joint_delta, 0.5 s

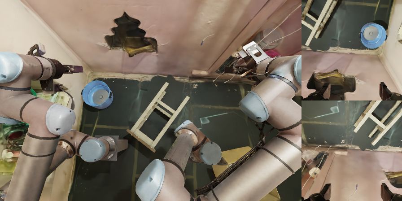R joints 45 -127 110 -94 -71 -42, 372 -371 1069, 48 -1 -88, -1 100 -2, 88. L joints 73 -127 113 -101 -82 -16, 366 372 1053, 45 0 -89, -2 100 -1, 88. Camera 72 -2 1626, 26 1 -97, 2 -100 -1

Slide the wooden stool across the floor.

R543436588493479482500
